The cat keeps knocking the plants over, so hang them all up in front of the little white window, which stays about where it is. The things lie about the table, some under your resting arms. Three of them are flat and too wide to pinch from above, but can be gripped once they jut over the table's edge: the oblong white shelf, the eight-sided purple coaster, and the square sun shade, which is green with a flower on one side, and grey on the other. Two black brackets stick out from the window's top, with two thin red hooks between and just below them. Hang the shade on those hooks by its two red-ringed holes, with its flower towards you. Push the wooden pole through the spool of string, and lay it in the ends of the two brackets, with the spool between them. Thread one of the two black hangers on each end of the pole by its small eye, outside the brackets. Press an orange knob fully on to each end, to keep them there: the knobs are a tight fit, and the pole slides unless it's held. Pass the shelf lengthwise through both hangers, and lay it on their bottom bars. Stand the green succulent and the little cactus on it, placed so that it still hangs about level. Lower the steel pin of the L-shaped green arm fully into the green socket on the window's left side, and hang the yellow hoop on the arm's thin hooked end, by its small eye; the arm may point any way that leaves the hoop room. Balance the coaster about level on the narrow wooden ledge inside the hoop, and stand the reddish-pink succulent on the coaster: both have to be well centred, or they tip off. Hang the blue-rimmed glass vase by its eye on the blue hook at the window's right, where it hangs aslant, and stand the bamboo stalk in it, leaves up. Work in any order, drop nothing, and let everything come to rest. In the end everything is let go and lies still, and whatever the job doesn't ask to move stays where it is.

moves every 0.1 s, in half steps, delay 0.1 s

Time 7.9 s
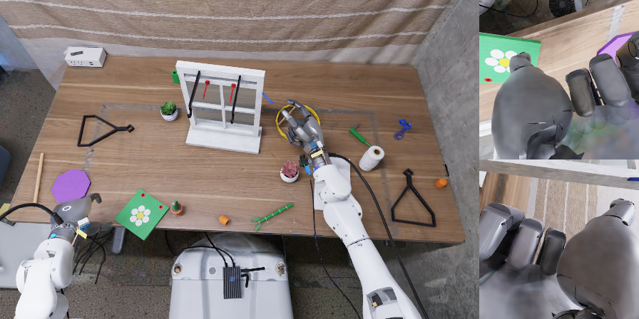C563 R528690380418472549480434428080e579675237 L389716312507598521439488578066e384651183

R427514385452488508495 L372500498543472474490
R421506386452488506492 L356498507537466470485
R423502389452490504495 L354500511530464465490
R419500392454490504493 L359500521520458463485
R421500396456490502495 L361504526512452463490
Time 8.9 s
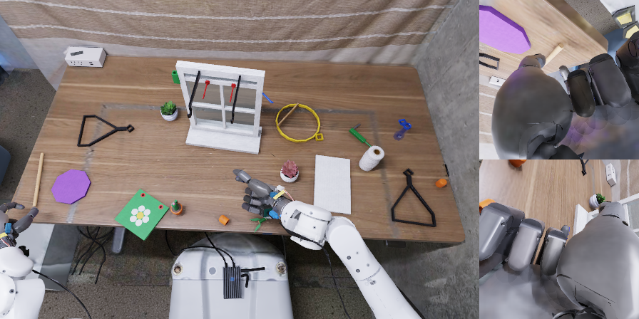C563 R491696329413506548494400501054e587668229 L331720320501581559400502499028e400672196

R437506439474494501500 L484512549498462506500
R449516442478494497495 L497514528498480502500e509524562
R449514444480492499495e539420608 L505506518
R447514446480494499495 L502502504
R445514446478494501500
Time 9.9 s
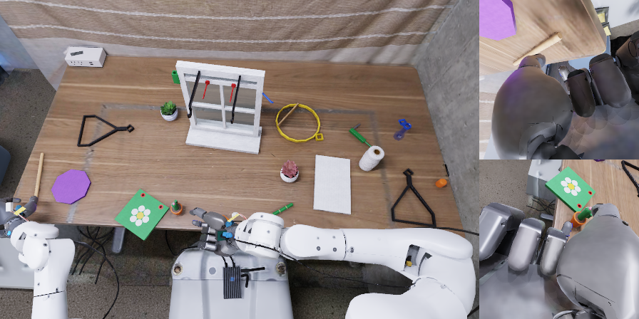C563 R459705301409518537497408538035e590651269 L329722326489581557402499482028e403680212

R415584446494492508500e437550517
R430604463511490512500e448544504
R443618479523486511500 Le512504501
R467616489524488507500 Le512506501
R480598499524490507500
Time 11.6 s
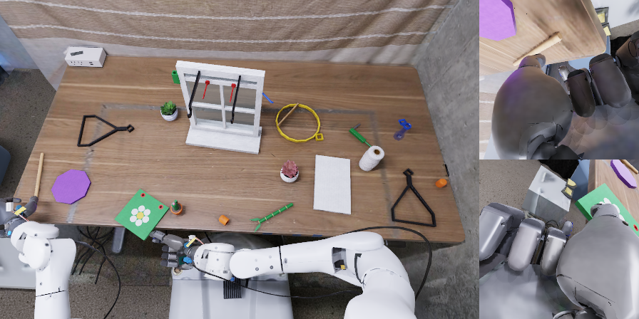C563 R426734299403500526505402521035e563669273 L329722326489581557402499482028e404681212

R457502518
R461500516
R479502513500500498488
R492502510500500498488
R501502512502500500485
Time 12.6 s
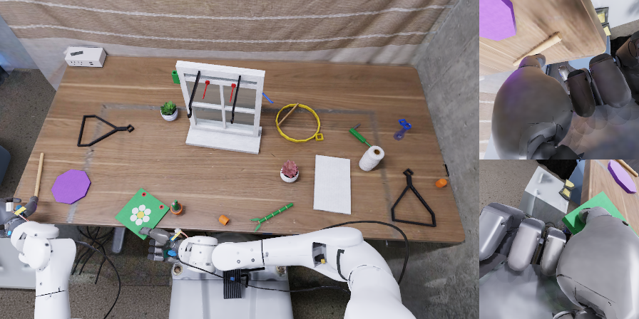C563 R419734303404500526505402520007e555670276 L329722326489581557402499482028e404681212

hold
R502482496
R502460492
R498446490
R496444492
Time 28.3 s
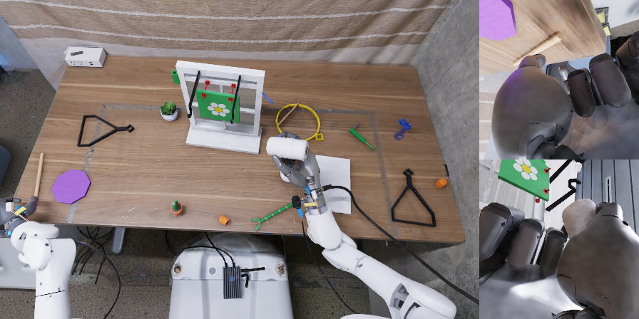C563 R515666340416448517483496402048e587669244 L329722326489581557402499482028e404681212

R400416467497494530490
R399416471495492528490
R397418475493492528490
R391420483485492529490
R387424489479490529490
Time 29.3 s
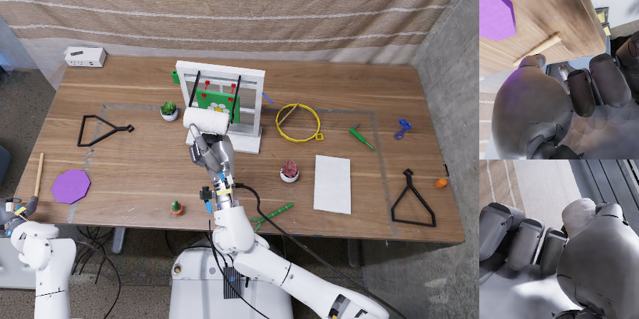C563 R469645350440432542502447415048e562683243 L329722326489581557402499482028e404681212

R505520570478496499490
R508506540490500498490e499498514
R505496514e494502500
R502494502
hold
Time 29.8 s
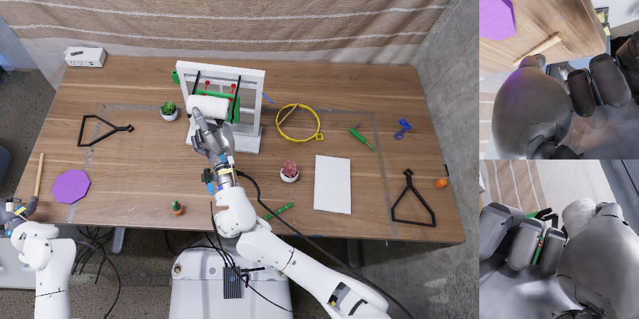C563 R470648359439437548503438421048e562682247 L329722326489581557402499482028e404681212

R500496500
R500496500
R500496500
R500496500
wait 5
L496526508500502500500
L495552516
L495558512
L498548510
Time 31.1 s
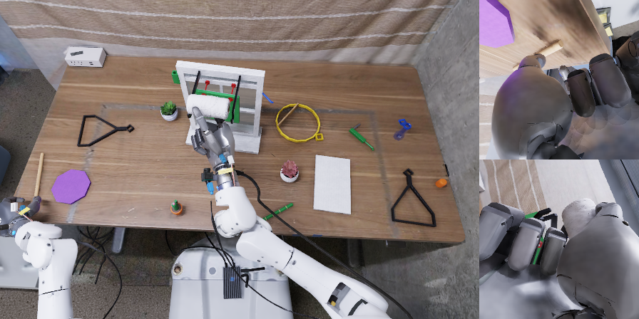C563 R470647359439437547503439421048e562682247 L328729328489581557401499483028e405681214

L500530508
L500522504
L498510506500502500488
L498506508500502500488
L498506502500500500481
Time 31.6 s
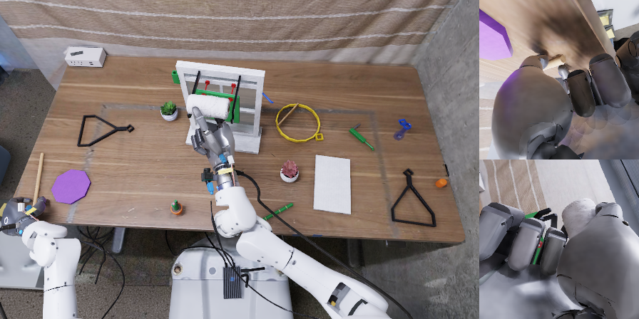C563 R470647359439437547503439421048e562682247 L328732330490581558401499484015e406682216

L498506498500500500486
L500506496498500500493
L500506496498498498493
L500506496498498498493
L500484496
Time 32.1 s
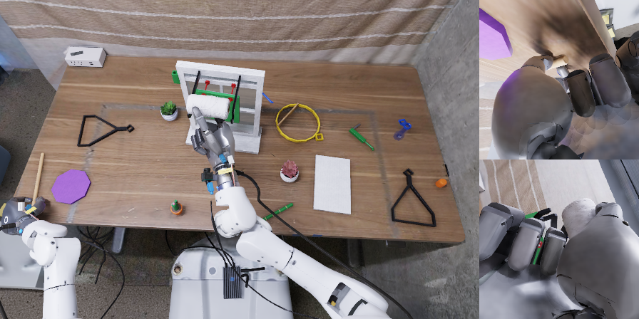C563 R470647359439437547503439421048e562682247 L328732330489581558401499483010e406682217

L500464496
L500448500
L500444504
L502466502
L502486502
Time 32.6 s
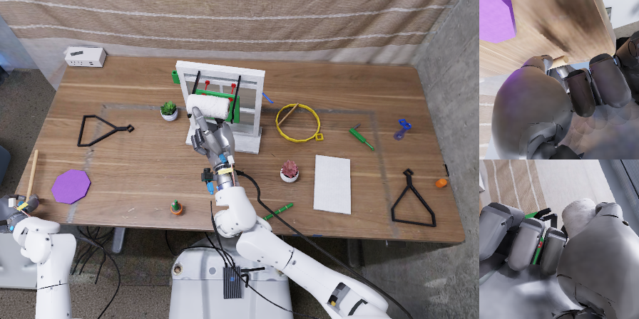C563 R470647359439437547503439421048e562682247 L328723330490581557401499483010e404681215

hold
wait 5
L529476513508516510493
L557450525517532517493
L581436530521544521493
L589430530523548523493
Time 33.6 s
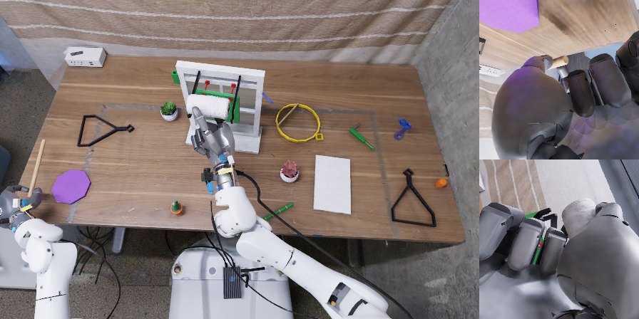C563 R470647359439437547503439421048e562682247 L338714336494574567400490502010e403679207

L591426530523550525493
L589426530523550527493
L589424530523550527493
L588428532523548525493
L586428534523548525493
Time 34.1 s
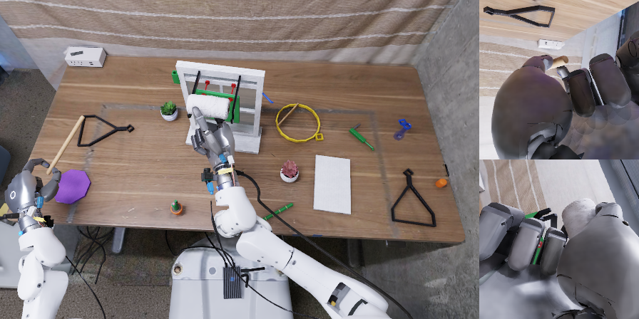C563 R470647359439437547503439421048e562682247 L363694345513558581415464539010e397671197

L584426536525550525493
L584426536525550527493
L582424540525548527493
L584420542525548527493
L584418544525550525493
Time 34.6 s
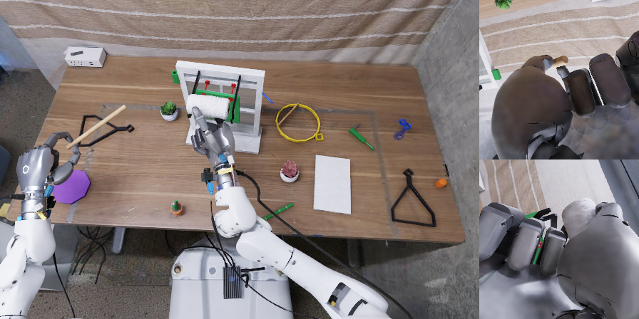C563 R470647359439437547503439421048e562682247 L387674354538545581450437559010e383665207

L586418546525550525493
L586418548527548527493
L586416548527550525493
L586414548525550525493
L568424545521540521493
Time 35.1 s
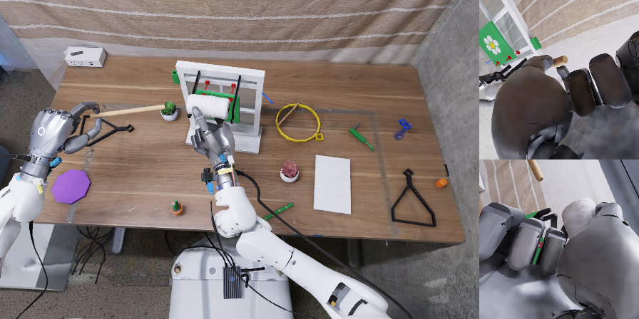C563 R470647359439437547503439421048e562682247 L410655364563540567494417556010e371658231

L556434537519532515493
L529462523510516508493
L509480512504504500493
L498496504
hold
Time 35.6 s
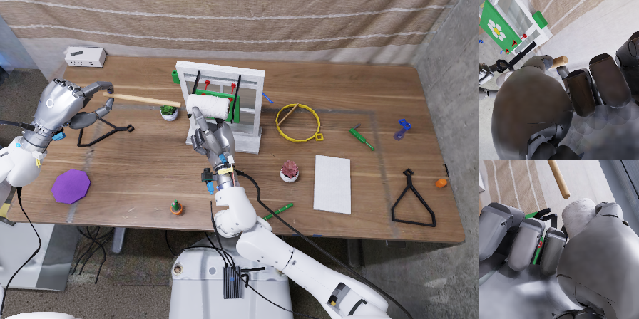C563 R470647359439437547503439421048e562682247 L418647368569540561507413549010e370653248

L496498502
hold
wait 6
L508496498
L518494495498500500493
L522496493
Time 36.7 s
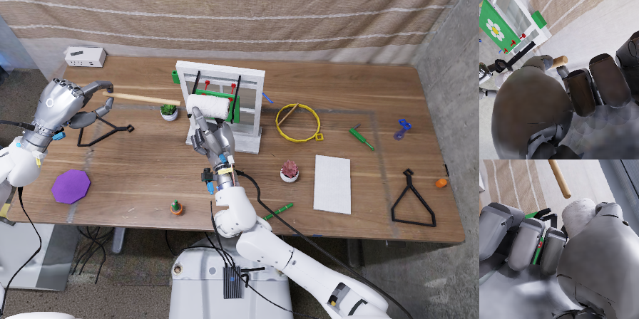C563 R470647359439437547503439421048e562682247 L419647368569540561506413550010e370654247

L522498493
L512500495
L512498495
L512498497
L514500497
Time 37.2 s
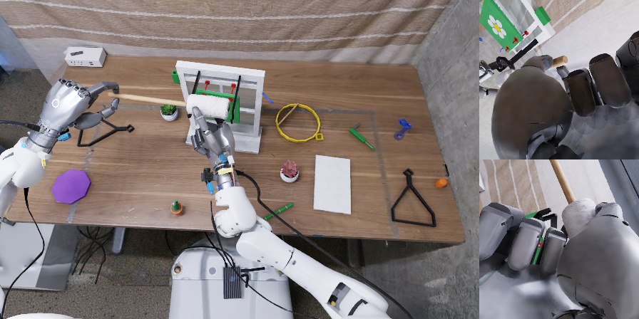C563 R470647359439437547503439421048e562682247 L422646367569540561506414550010e370654246

L514500497
L514500497
L512498495
L506498498
hold
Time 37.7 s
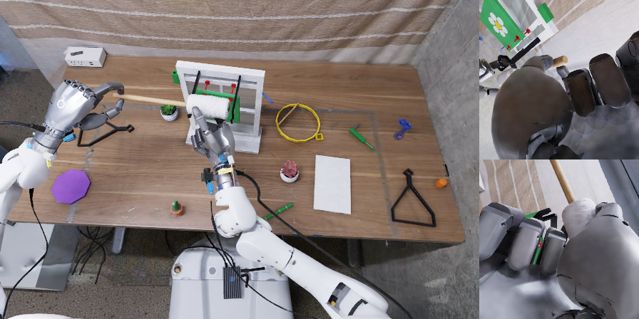C563 R470647359439437547503439421048e562682247 L425646367569540560506414550010e370655244

hold
hold
R502500500 L520500497498498500493
R502502500500498500490 L540500494
L563502485
L571500485
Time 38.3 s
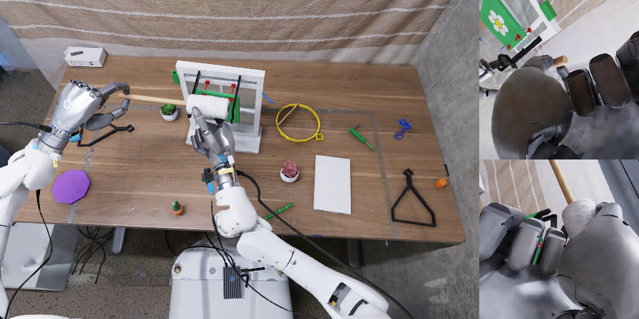C563 R470648358438437547503439421048e563681247 L431646366568541561506414551010e371657243

L555500487
L555502487
L566502489
L557502485
L557502485
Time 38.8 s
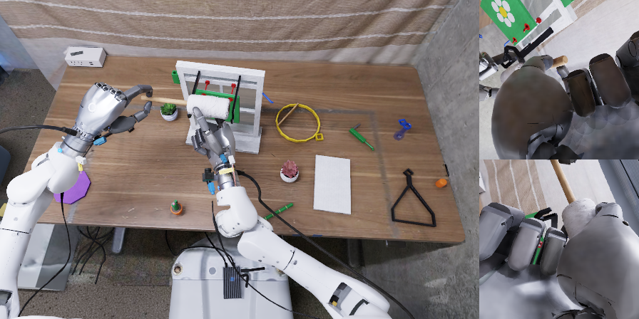C563 R470648359438437547503439421048e563681247 L445646364568540561506414551010e375662240

L560502489
L557502487
Re494504490 L547500488
Re494504490 L542502492
L536500492
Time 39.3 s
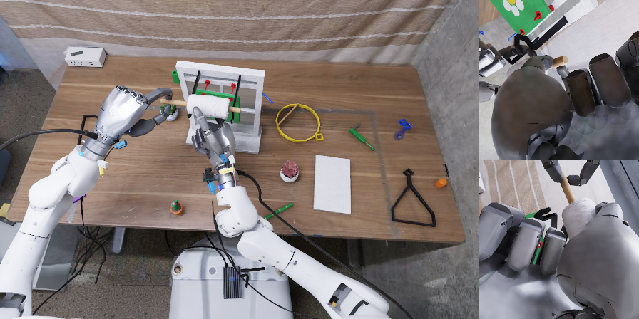C563 R470648359439436547504439421048e562682246 L457646362568541561506414551010e378666239

R500510500 L518510495
R498518498 L506516498
R500524500 L502520500
R498516500 L500518500
R498514500 L500516500
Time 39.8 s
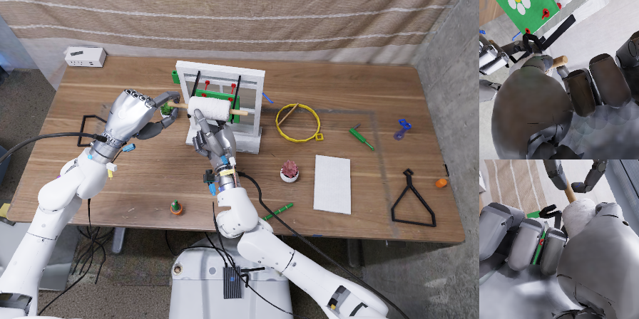C563 R471650359439436547503439421048e562682245 L459649361568540561506414551010e379667239

R496516498 L500516500
R496520498 L502520500
R496522498 L500520498
R498516498 L500516498
R498510498 L500510500
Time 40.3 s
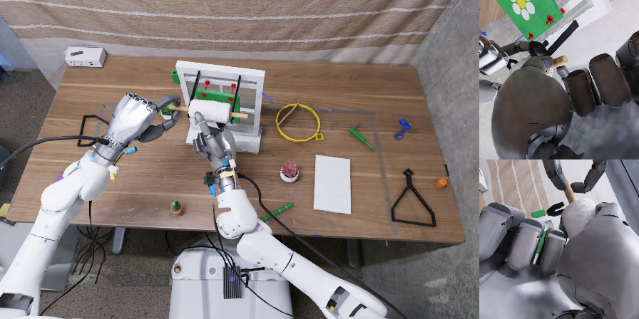C563 R471653359439436547503439421048e561682245 L459652361568540561506414551010e380668239

R498504498 L502506500
R498502498
R498504498
R498502500
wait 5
R498508502 L500504504500502498493
R498512504 L502510506
R500514506 L502514508
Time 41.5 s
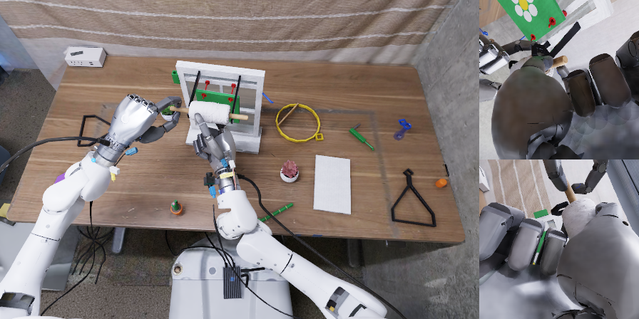C563 R470655359438437547503439421048e561683245 L459654362569540560506414551010e380668240

R500514506 L502514506
R502516504 L500514506
R502516504 L500514504
R500512502 L500510502
R500512500 L502510500
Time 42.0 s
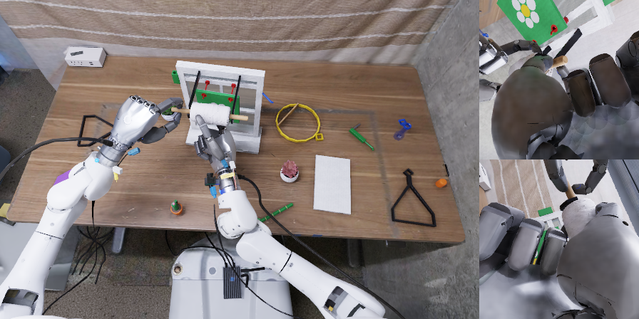C563 R470658360438437547503439421048e560683245 L459656363569540560505414551010e381668241

R500512500 L502510500
R500514500 L502508500
R500508500 L500504500
hold
hold
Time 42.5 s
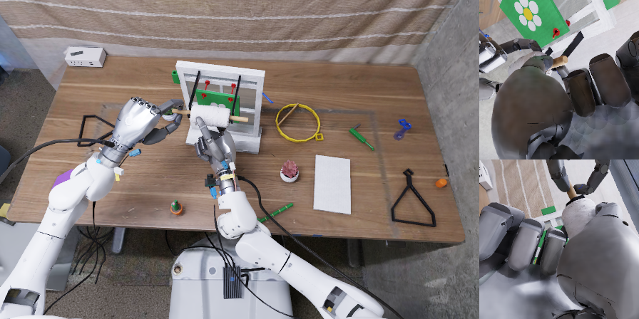C563 R470660360438437547503439421048e560683244 L459658363569540560505414551010e381669241

hold
L498502498500502500514
R500502498 L496502498500502500506
R498502498 L496502500500500500516
L494502502500500500513
R498500498500500500514 L496502502500500500508
R500500500500500500506
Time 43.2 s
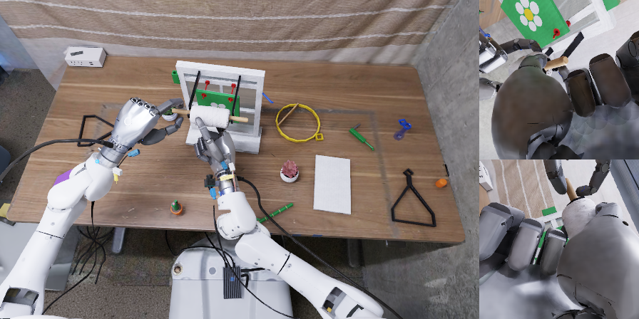C563 R470660360438436547504439421048e560683244 L459658363570540560506414551025e381668241

R498500500500500500523
R498500500500500500517
R500500500500500500509
R500502500
hold
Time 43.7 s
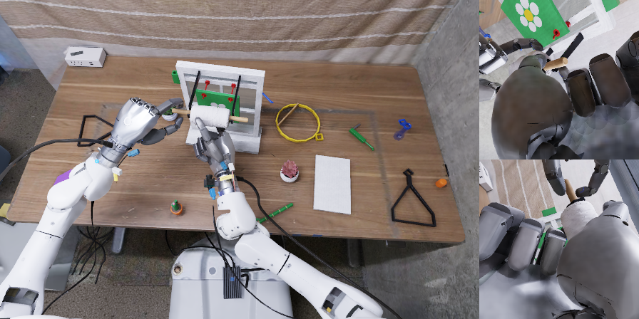C563 R470660360439436547504439421065e561683243 L459658363570540560506414551025e380667240

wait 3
R505518486 L491488480
R513534473 L482476463
R528560463498492498500 L462478464492496504500
R540568456496484496500 L447490474484494507500
R572572461493470484496 L425522516470488511500
R597564465493456476500 L410552550459484516500
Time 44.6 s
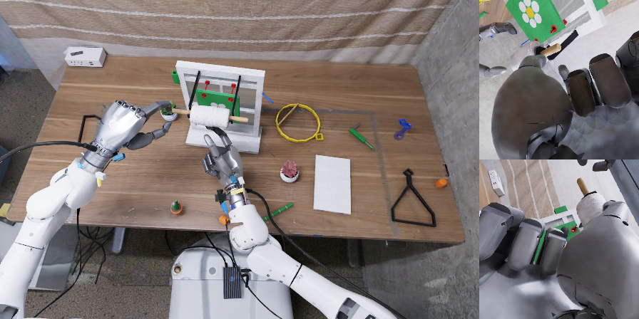C563 R477673350431439540513436424065e573676239 L449656359566549556506421561025e375662235

R619554482494458464494 L409572568455486514500
R618548489496462458500 L415576570456488510500
R618544499498468454495 L425588570456492508500
R618546505500474450500 L433594567458496506500
R623544512500480448500 L435598567460496508500
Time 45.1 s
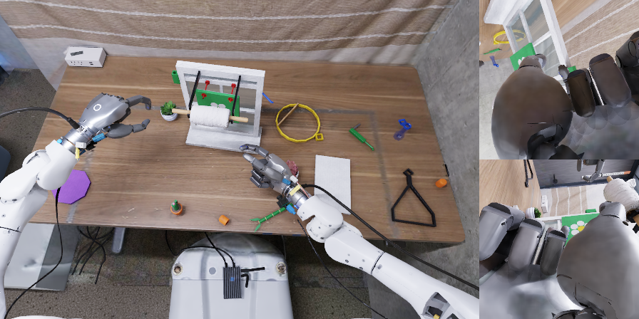C563 R505689346406470515512427432055e602650240 L429677375557573537505452588025e371655245

R625542516500482448500 L435600565464496508500
R625540520501486446493e526426503 L433596561466496510500
R625538524503490446493e518438499 L431596559468494511500
R623532522506494448495 L425588558473492517500
R623532522506498448500 L420586554473490521500
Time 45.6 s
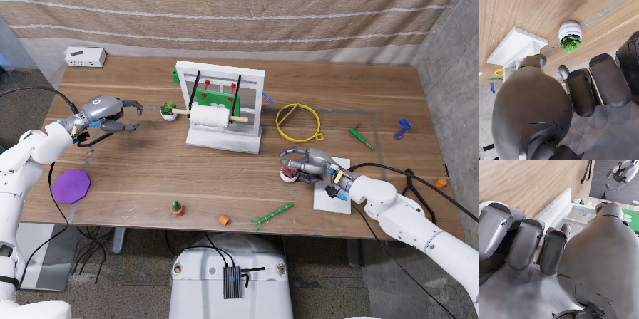C563 R535701349401517503486428432047e610631241 L412703388547587515505480598025e377652267

R621530520506500448500 L412576552475486523500
R621528520508502448500 L410570550479484525500
R623528518508506450494 L424554540483484523500
R625528516508508450494 L439538533487486517500
R623526512510512451495 L467516522494492508500e541452562
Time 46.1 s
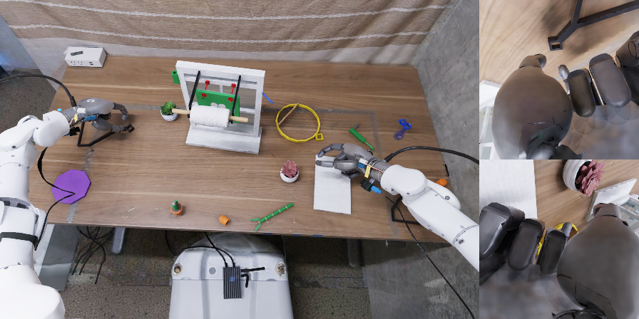C563 R566710353420559507455446429039e611625237 L391722397526596503495498600025e386643286

R621524512510516453500 L490498508
R620528504510520455500e499508470 L502490508
R622526502512522455500e499524468 L502496502
R618524501512528461493
R614522499514530463493
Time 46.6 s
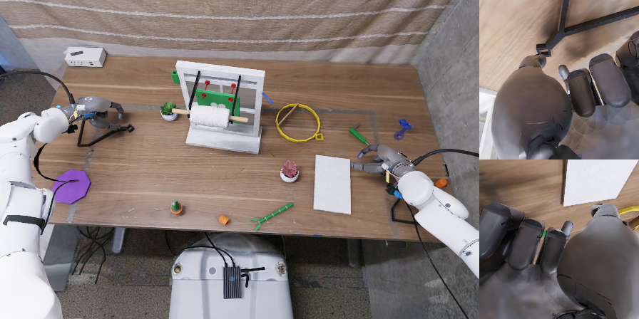C563 R598717355452584527426478437032e610628231 L389721399526597503494499600025e390638293

R616524493516538465500e491560470
R616530487517544469500e483588469
R603528483519556483500
R599518485521560487500
R583520480520564499500
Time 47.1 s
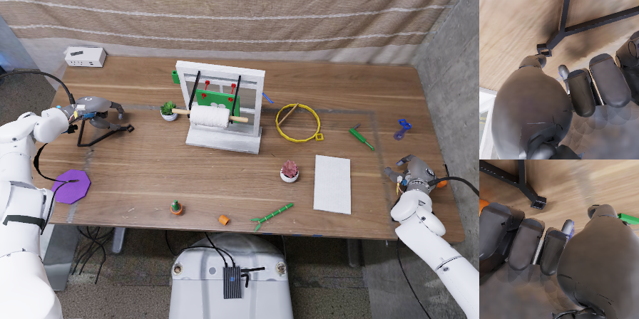C563 R629722352492585552404507473028e604645226 L390721399526597503494499600025e390638293

R573520479520566507500
R553512486519554511500
R538506490515542513500
R524494497508524508500
R510492502504508502500
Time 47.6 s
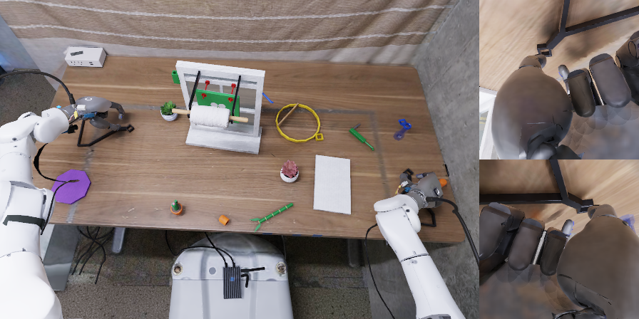C563 R641727347510579561401501515028e594663228 L390721398526597503494499600025e390638293

R504492504
R504496502
R504496500
R504496500
R502496502
R502496502
R502496502
R502496500
R502496500
R502496502
R502496502
R502496500
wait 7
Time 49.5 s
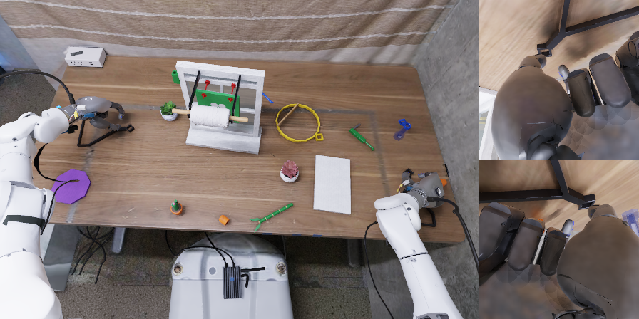C563 R642726347510578562401501515028e593663229 L390721398526597503494499600026e389640291

hold
L494518500499500518500
L490534500498502534500
L498538496500504536500
L504534494499504530500
L502534496499502516500
L504534498500502506500
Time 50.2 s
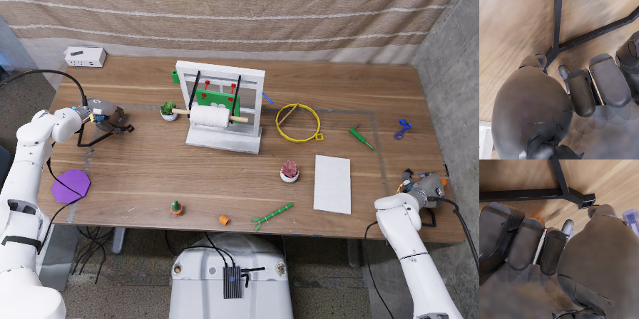C563 R642726347510578562401501515028e593663229 L387729399501600501495499600026e386648283

L504526498500500502488
L506514500498498502488
L506504502500500500480
L506502502500502500486
L500500500500500500491
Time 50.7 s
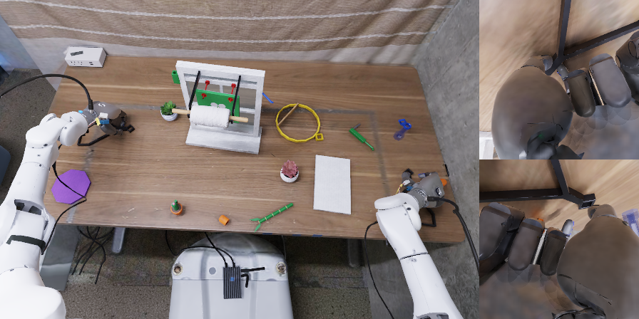C563 R642726347510578562401501515028e593663229 L388733399500600501495499600011e387649283

L500500500500500500492
L500500500500500500492
L500480500
L500458500
L500444504
L500444504
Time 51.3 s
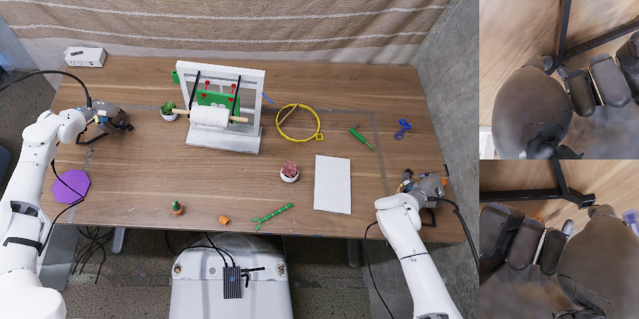C563 R642726347510578562401501515028e593663229 L388727399500600500495500600011e385648282

L500468502
L498488502
hold
hold
L523476485499502482492
L549454472498502464492
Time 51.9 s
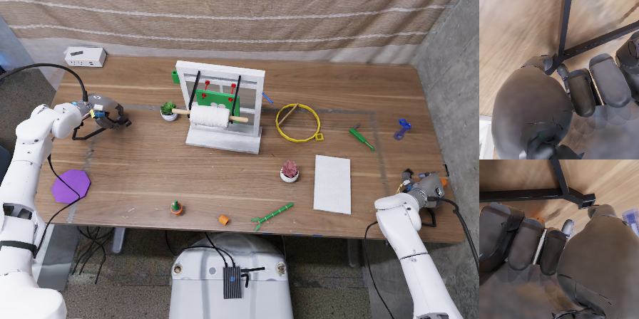C563 R642726347510578562401501515028e593663229 L391722398506600500495500600011e383648279

L560434463498504452492
L570428457497504444492
L570426455497504442492
L570430451495506444492
L574430453495506444492
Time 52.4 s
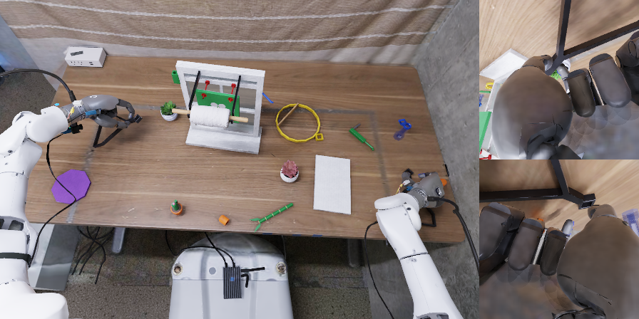C563 R642726347510578562401501515028e593663229 L410703387553585496500504600011e380652273

L578430452497504442492
L580432450497506442492
L580436448495506442492
L580436450495506442492
L584434450495506442492
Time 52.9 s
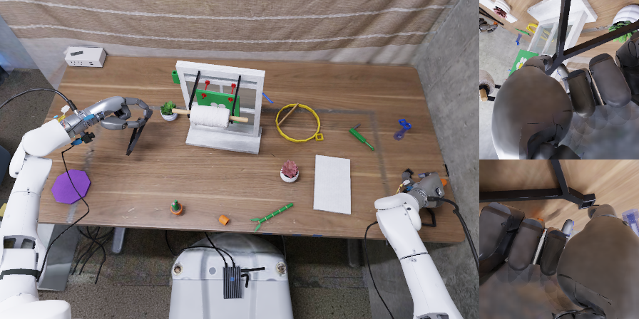C563 R642726347510578562401501515028e593663229 L430683376588546491507505600011e384661265

L584436450495506442492
L584434448495506442492
L570448457496506454492
L556458465498504464492
L529476483499502480492
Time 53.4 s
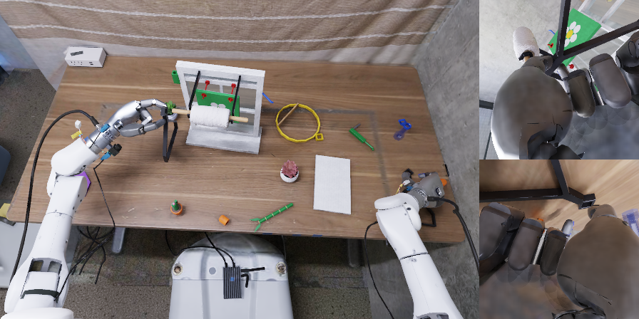C563 R642726347510578562401501515028e593663229 L448667366599503487513503599011e391671256

L512492491500502494492
hold
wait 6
L506498500
L512494499
L514496499
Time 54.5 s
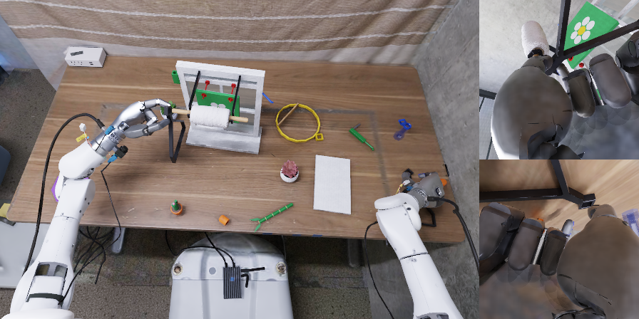C563 R642726347510578562401501515028e593663229 L450665365599500486514503599011e393673255

L516502497
L516504497
L518504495
L516502495
L516504497
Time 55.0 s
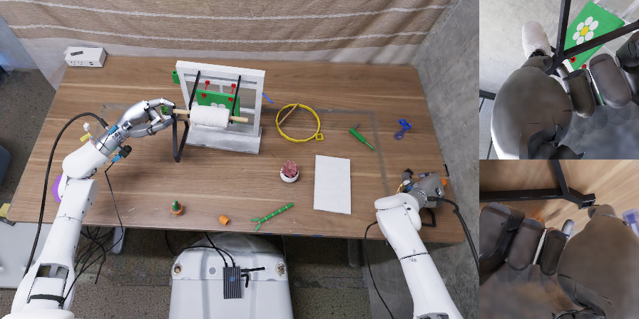C563 R642726347510578562401501515028e593663229 L453665365599500486514503599011e393674254

L512504497
L506504498
L502502500
L502502500
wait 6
L512502497
L522502497
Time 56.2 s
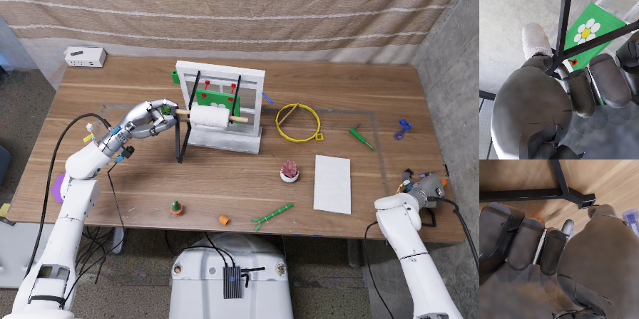C563 R642726347510578562401501515028e593663229 L455665364599500486514503599011e393674254

L518502495
L514500495
L514500497
L516500497
L512500497
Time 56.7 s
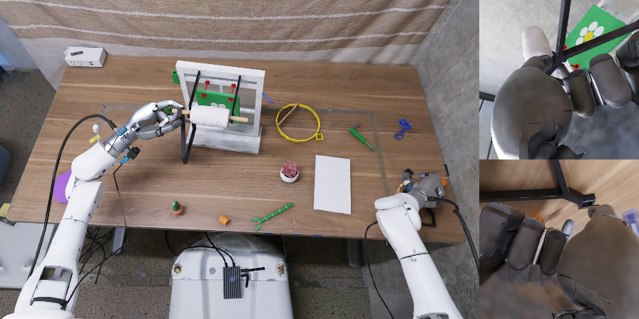C563 R642726347510578562401501515028e593663229 L459665364599500486514503599011e394675253

L512502497
L514502497
L512502497
L506502498
hold
